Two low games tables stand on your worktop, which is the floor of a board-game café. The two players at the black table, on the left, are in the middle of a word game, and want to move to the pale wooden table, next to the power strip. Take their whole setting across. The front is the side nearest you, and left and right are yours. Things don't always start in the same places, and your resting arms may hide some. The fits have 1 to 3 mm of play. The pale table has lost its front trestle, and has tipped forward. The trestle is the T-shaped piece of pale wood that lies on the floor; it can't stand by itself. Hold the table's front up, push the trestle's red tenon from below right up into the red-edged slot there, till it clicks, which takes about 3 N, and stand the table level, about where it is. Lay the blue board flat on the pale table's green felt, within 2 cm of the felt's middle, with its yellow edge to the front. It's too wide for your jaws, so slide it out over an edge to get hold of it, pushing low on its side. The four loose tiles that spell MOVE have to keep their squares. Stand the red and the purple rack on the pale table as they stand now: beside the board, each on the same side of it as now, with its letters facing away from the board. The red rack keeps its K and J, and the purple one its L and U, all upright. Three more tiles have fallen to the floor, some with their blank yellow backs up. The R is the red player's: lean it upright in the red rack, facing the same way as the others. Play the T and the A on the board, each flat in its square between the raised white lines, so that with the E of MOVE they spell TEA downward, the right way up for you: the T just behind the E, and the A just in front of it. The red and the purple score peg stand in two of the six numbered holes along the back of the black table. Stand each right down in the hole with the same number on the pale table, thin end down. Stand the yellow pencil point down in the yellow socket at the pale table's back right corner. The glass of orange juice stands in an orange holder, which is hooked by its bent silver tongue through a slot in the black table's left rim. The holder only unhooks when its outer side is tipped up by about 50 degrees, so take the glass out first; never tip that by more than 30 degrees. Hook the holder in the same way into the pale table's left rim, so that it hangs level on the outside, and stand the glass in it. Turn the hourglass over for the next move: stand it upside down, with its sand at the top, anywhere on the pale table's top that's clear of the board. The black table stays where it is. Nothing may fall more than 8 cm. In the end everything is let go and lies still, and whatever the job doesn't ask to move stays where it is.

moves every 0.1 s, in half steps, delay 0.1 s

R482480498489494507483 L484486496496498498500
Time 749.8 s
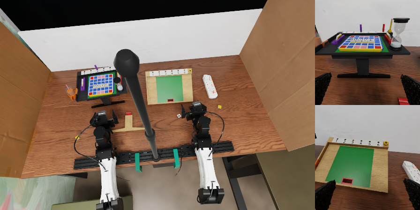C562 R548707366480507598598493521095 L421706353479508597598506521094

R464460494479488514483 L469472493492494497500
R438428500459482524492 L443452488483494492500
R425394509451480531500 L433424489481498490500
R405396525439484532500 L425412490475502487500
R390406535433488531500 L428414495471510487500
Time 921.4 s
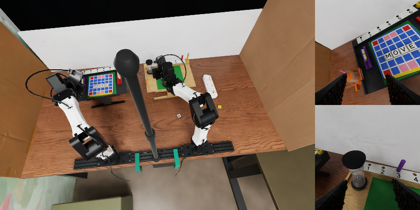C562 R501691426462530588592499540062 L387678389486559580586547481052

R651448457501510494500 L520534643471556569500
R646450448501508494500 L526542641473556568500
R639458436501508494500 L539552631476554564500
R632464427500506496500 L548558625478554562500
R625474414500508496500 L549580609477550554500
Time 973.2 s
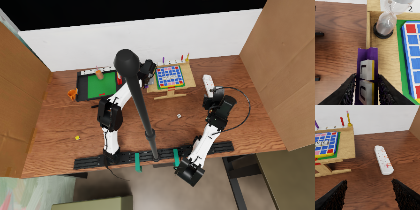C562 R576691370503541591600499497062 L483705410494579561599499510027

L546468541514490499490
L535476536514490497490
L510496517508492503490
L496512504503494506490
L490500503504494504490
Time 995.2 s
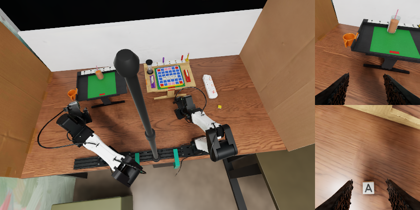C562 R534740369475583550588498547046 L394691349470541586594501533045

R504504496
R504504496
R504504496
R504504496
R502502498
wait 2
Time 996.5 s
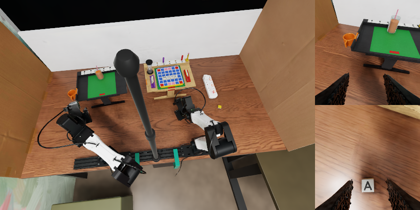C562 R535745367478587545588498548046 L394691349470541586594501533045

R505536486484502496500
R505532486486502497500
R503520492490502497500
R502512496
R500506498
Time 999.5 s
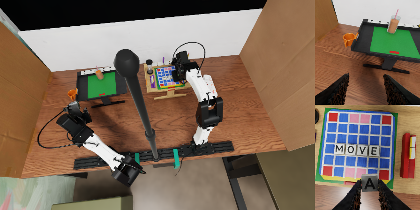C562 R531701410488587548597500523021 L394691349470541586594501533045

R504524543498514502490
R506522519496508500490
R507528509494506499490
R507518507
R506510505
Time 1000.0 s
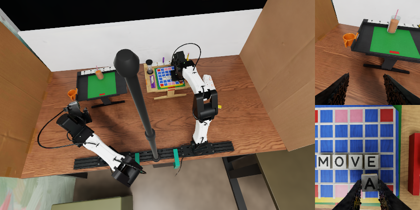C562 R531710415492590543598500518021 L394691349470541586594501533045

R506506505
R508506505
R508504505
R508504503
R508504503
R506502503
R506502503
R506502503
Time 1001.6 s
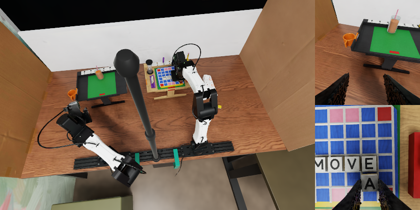C562 R531711415492590543599501516021 L394691349470541586594501533045

R500510500496500500490
R500514500
R500514500494500499490
R500514500
R498510500
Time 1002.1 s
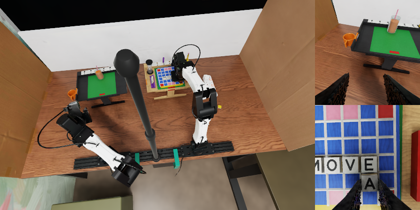C562 R531713415493591541599500516021 L394691349470541586594501533045

R498506500
R498506500
R500506500
R498506500
R498506500
R500506500
R498506500
R500506500
R500506500
R498504500
R498504500
R500504500
R500504500
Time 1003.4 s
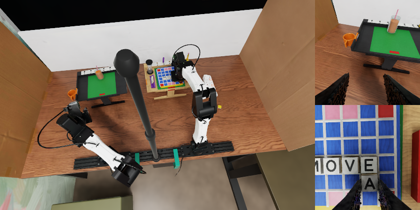C562 R531713416493591541599500516021 L394691349470541586594501533045

R500504500
R500504500498498500514 L478498500490494495500
R500504500498498500513 L458498500481488490500
R498476496506498501508 L426520497464478480500
R497446492514498503500 L402538490450470479500
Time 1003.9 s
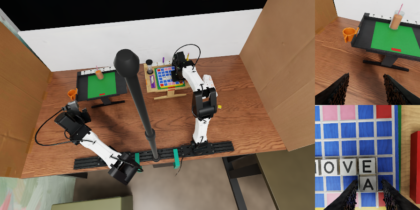C562 R532713416493591541599500515033 L392693350471550582593496536045

R503416486522500504500 L394564479436468476500
R510388483529500507500 L392578471430470477500
R544370466535502512500 L395584461426474479500
R577368451539506516500 L400580454425480482500
R601384434541506516500 L409588445422486480500
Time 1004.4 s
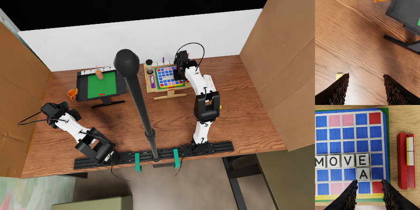C562 R537705414493588548599502512033 L375712346480587544583492555045

R602400422543504514500 L418598438418492478500
R592416405543502512500 L428598433418498478500
R585424398545500509500 L435592431422504478500
R574436387550498503500 L451576443438506482500
R564446380552498499500 L462564456453508487500
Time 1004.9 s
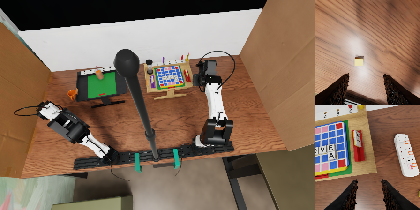C562 R562693397494574567600508500033 L364734336503600492581502559045

R549466376553496491500 L483542466473506491500
R536480379556496485500 L495526473484504494500
R516498401546494482500 L498510482490504497500
R500508424538490482500 L499508486492504497500
R484498460526486484500 L499508488494504497500
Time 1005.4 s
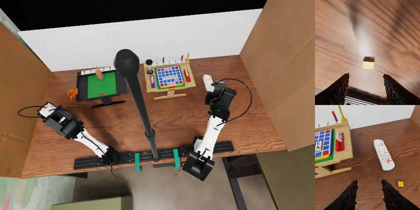C562 R577692373505550586600505492033 L362741332508597479582506557045

R480490482517486490500 L501508488494502497500
R478478496513488489500 L501508488494502497500
R484478496513490491500 L501508488494502497500
R484478494513492491500 L501508490494502497500
R484478494513492491500 L503508490
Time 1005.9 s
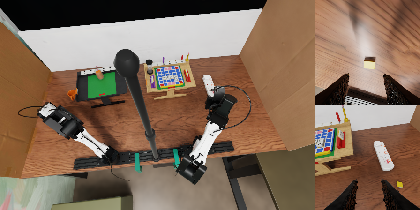C562 R577694370503546589600503495033 L362741331507597478582507557045

R488484495509494493500 L503506494
R494490497505496494500 L502502496
hold
hold
hold
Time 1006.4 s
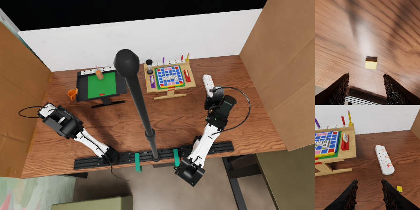C562 R575691370502542591600499499033 L362742330508597476582507556045

hold
L507520493497500494500
L513538487493500487500
L516546485491498485500
L515542487491498487500
L511532493495500491500
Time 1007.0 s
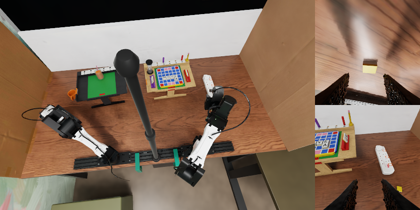C562 R575691370502542591600499499033 L364747328515595472583504556045

L509528495495500491500
L502518498
L498508502
L498504504
L498504504
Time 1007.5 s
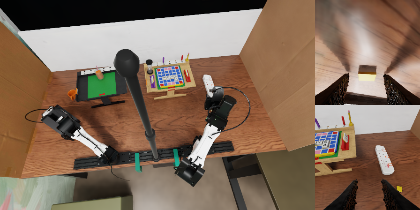C562 R575691370502542591600499499033 L366751327520593469583502556045

L498504502
L496504502
L498504502
L498504502
L498504502
L498504502
L498504502
L498504502
L498504502
R477474514501490508519 L498504502502500502464
R455446526501480514519 L498504502502500502464
R425424547495466528510 L489480505505500509483
R403406563492456535500 L483458510509500515489
R385408569485452545500 L501432532522508518489
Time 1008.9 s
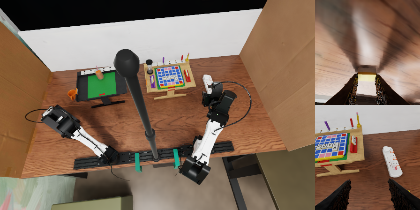C562 R569686374489545589599507508052 L366751327520593469583501556021

R375412568481450548500 L517406554536514522489
R363416565477450550500 L561390572555524514490
R357420560475450550500 L601394591570532501490
R350430551469450549500 L631404596577538490490
R347434547467450547500 L643408599582540484490
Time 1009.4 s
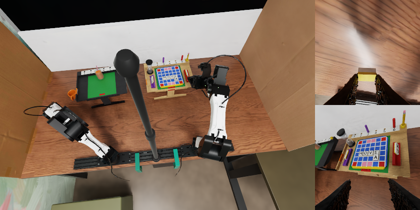C562 R545675389449551569585539534052 L375738335512599489588494546021

R343444539463452545500 L644406603584540482490
R342450530462454542500 L649402601586542480490
R341468524454456538500 L651400600586540480490
R339484522450456535500 L655398596585540478490
R346494511451460531500 L658394592585540476490
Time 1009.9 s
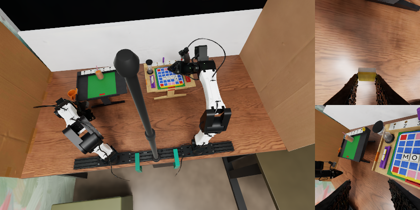C562 R515670399421550535561569540052 L400724352523592532595472514021

R352494497453462527500 L660392584583540474490
R379484486462468522500 L663390577579540470490
R403478482472474519500 L666388567576540467490
R442482480484484515500 L667390559570540465490
R468488479491490509500 L666392547564542462490
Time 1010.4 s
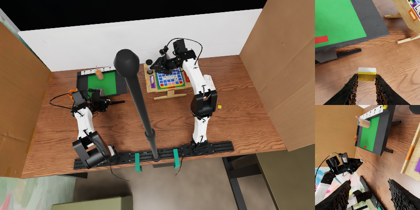C562 R492672401411545505545585529052 L427707373542562567591472469021

R480490482495492508500 L659408540554540461490
R483492484497494506500 L649424537544538462490
R483492486497494506500 L643432534540538466490
R483492484498494504500 L637438536537538470490
R483488484498492504500 L633426537541538472490
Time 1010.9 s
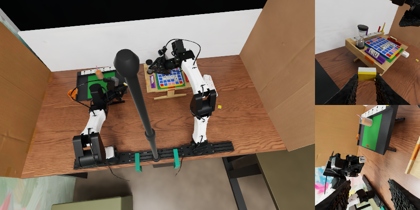C562 R491672400410544504543586528052 L456688389567517572574487434021

R483488484500492504500 L629410541547538477490
R487488487500494504500 L597430538536528481490
R491488493 L567444529530520485490
R496490498 L535462510515512489490
R498492500 L520468500507508495490
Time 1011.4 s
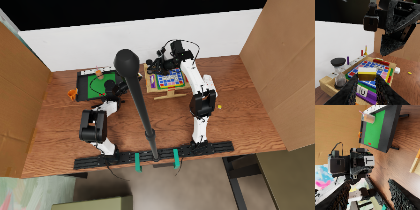C562 R489672398409542501541587528052 L477681399581490558559500419021

R498494502 L513458491508506497490
L513452489510506497490
L513456489508506497490
L513456489508506497490
L511462489508504497490
